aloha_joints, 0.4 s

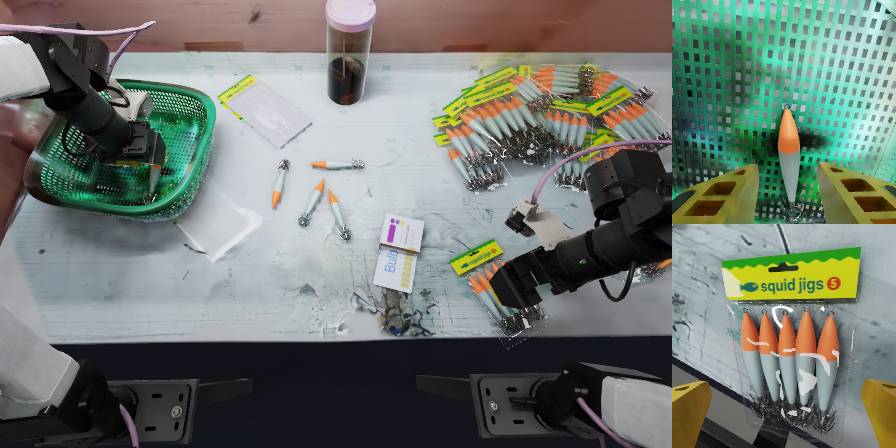R joints -9 75 38 -56 -16 -32, 174 -290 55, -2 28 -96, 39 -88 -26, 94. L joints 5 118 85 -50 0 5, 412 349 48, 14 1 -99, 1 -100 -1, 37. Camera 53 0 550, 41 -1 -91, -2 -100 0
[0.095, 2.058, 1.487, -0.865, 0.004, 0.084, 0.39, -0.149, 1.313, 0.663, -0.982, -0.276, -0.555, 0.99]

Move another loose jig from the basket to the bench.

[0.094, 2.099, 1.399, -0.748, -0.001, 0.057, 0.40, -0.150, 1.363, 0.593, -0.867, -0.261, -0.560, 1.00]
